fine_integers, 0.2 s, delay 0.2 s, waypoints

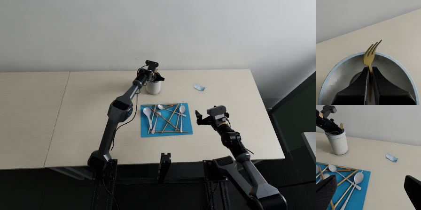R 252 -233 245, 87 23 -44, 26 -97 1, 100. L 581 36 114, 58 -27 -77, -35 -93 6, 5. Camera -188 39 1046, 51 -2 -86, 0 -100 2
25151,-23266,24522,-25306,-3395,-15872,9980,58108,3592,11377,27569,-4746,9813,549

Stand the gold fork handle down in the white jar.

25157,-23202,24459,-25318,-3378,-15863,9980,57995,3654,11547,27574,-4685,9709,2378
